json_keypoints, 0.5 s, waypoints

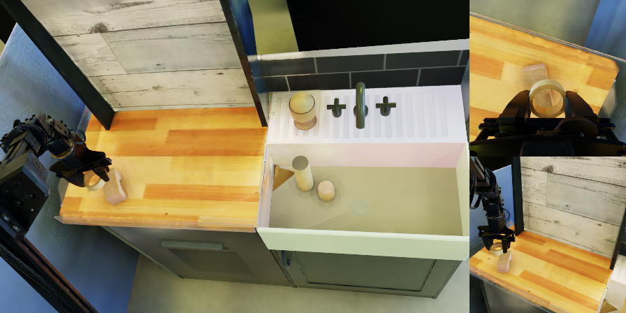R 290 227 162, -2 1 -100, -31 95 1, 39. Camera 7 -250 803, 44 29 -85, 16 -96 -24
{"arm": {"points": [292.3, 226.2, 282.4, 299.8, 198.9, 162.1, 281.2, 255.1, 162.8]}}

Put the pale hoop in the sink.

{"arm": {"points": [295.1, 38.0, 261.7, 295.5, 28.9, 141.7, 292.7, 48.7, 141.8]}}
